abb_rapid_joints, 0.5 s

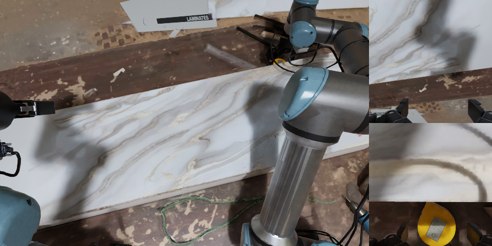R joints 72 -46 69 -110 -92 -27, 743 -413 39, -7 -1 -100, -16 99 0, 87. L joints 72 -126 112 -104 -82 -15, 377 360 422, 49 -2 -87, 2 100 0, 88. Camera 76 25 934, 42 -1 -91, -7 -100 -2
T_ROB_R: MoveAbsJ [72.4,-45.6,69.0,-109.9,-92.2,-26.7], vmax, fine, tool0;
T_ROB_R: g_MoveTo 86.9;
T_ROB_L: MoveAbsJ [71.8,-126.5,111.7,-103.8,-81.9,-14.8], vmax, fine, tool0;
T_ROB_L: g_MoveTo 87.6;

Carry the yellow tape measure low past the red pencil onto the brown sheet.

T_ROB_R: MoveAbsJ [72.3,-44.8,69.4,-110.9,-92.2,-26.7], vmax, fine, tool0;
T_ROB_R: g_MoveTo 87.6;
